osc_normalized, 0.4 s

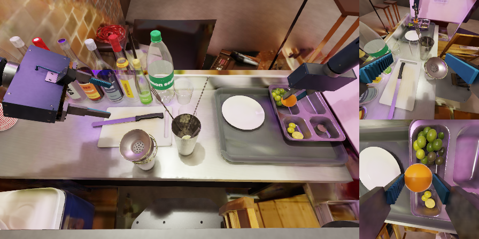R 574 -422 110, 18 12 -98, 0 -99 -13, 48. L 423 188 297, 14 -80 -59, -98 -19 2, 92. Base. Head 0 57. Camera 153 3 618, 54 1 -84, -1 -100 -1

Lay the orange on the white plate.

[-0.004, 0.053, -0.025, -0.038, 0.012, -0.008, 0.08, 0.000, 0.000, 0.000, 0.000, 0.000, 0.000, -0.99, 0.002, 0.000, -0.002, 0.000, 0.000]
